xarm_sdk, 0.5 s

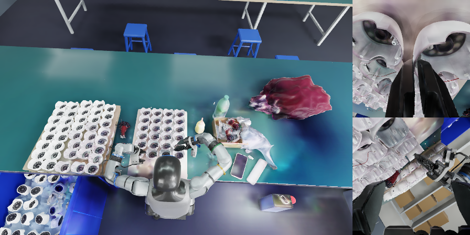R 264 -34 155, -10 84 -54, -78 27 56, 74. L 256 191 61, 26 -27 -92, 2 96 -28, 4. Camera -192 -15 1181, 54 0 -84, 3 -100 3
right.set_servo_cartesian([263.6, -33.5, 155.4, 133.6, 39.0, -142.4])
right.set_gripper_position(772)
left.set_servo_cartesian([256.2, 190.6, 60.7, -163.3, 15.1, -176.9])
left.set_gripper_position(45)

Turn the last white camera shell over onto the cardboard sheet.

right.set_servo_cartesian([263.6, -33.5, 155.4, 133.5, 39.1, -142.4])
right.set_gripper_position(782)
left.set_servo_cartesian([260.4, 190.6, 59.1, -164.5, 15.8, -177.1])
left.set_gripper_position(0)
